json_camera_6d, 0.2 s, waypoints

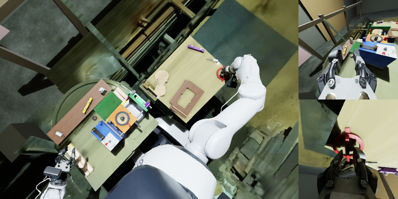R 568 -200 1125, 3 5 100, -99 -13 4, 29. L -429 267 807, 23 -95 20, 95 26 14, 31. Camera 1132, 0 -10 -99
{"right": {"position": [0.568, -0.200, 1.125], "rotation": [-0.128, 0.991, -0.049, -0.991, -0.126, 0.041], "gripper": 0.029}, "left": {"position": [-0.429, 0.267, 0.807], "rotation": [0.184, -0.153, -0.971, 0.955, 0.263, 0.139], "gripper": 0.031}}

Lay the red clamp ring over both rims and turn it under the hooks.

{"right": {"position": [0.568, -0.199, 1.125], "rotation": [-0.120, 0.991, -0.056, -0.992, -0.117, 0.045], "gripper": 0.017}, "left": {"position": [-0.429, 0.267, 0.807], "rotation": [0.185, -0.154, -0.971, 0.955, 0.263, 0.140], "gripper": 0.031}}
